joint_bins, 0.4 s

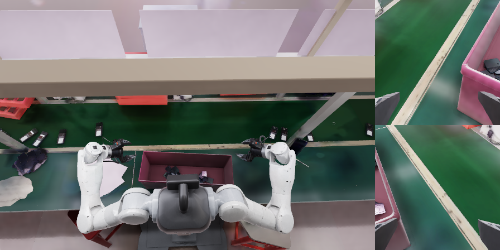R joints -116 -35 138 -109 17 30 87, 328 -353 259, 41 61 -68, 85 -52 5, 80. L joints 103 -36 -123 -111 -10 32 -88, 349 302 244, 35 -64 -69, -90 -44 -5, 80. Camera -135 2 1347, 51 -3 -86, -3 -100 1

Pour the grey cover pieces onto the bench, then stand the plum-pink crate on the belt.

107 150 136 128 152 119 122 255 125 156 144 130 102 120 137 255
